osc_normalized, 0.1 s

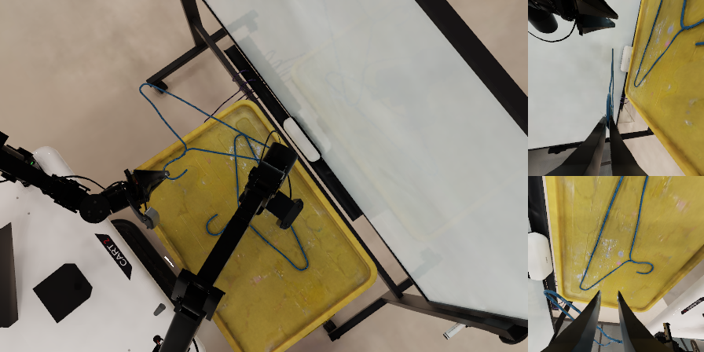R 404 -133 93, -3 11 -99, -97 -24 0, 24. L 264 43 104, 97 -16 -20, -22 -12 -97, 5. Camera 279 -311 1304, 13 16 -98, 77 -64 0

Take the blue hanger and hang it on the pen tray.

[0.065, -0.045, -0.109, -0.036, 0.008, -0.150, 0.45, 0.010, 0.145, 0.019, -0.120, 0.086, 0.104, 1.00]
